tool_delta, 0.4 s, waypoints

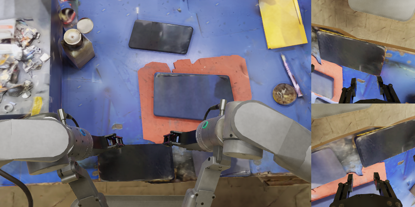R 76 825 147, -30 95 9, -95 -30 11, 42. L -74 824 138, 27 96 13, -92 29 -25, 42. Camera 875, 3 96 27, 100 -3 0

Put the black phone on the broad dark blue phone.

R513504512500503502499 L506515505500504499500
